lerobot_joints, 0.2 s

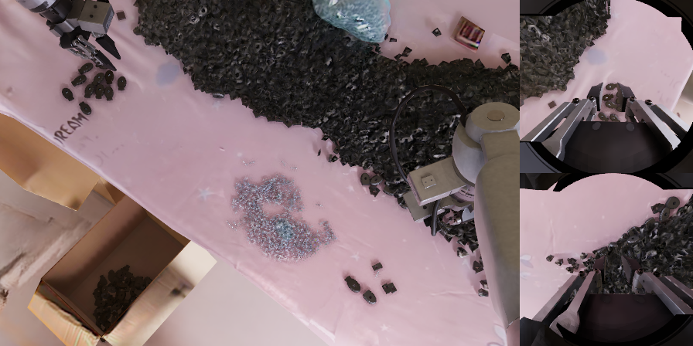R joints 25 63 -81 56 -7 21 -61, 647 -212 61, 15 -1 -99, 59 80 8, 30. L joints -14 -29 65 -59 -34 7 62, 557 429 74, 19 -38 -90, -92 -40 -2, 27. Camera 189 -161 953, 35 24 -91, 57 -82 0
{"right_j1.pos": 24.7, "right_j2.pos": 63.4, "right_j3.pos": -81.1, "right_j4.pos": 56.1, "right_j5.pos": -6.8, "right_j6.pos": 20.8, "right_j7.pos": -60.6, "right_grip.pos": 30, "left_j1.pos": -14.4, "left_j2.pos": -29.3, "left_j3.pos": 64.6, "left_j4.pos": -58.9, "left_j5.pos": -33.8, "left_j6.pos": 7.1, "left_j7.pos": 62.1, "left_grip.pos": 27}

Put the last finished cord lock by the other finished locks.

{"right_j1.pos": 27.9, "right_j2.pos": 52.7, "right_j3.pos": -82.5, "right_j4.pos": 69.4, "right_j5.pos": -10.5, "right_j6.pos": 17.7, "right_j7.pos": -58.8, "right_grip.pos": 31, "left_j1.pos": -15.1, "left_j2.pos": -29.9, "left_j3.pos": 65.3, "left_j4.pos": -69.6, "left_j5.pos": -32.0, "left_j6.pos": 12.8, "left_j7.pos": 59.0, "left_grip.pos": 29}
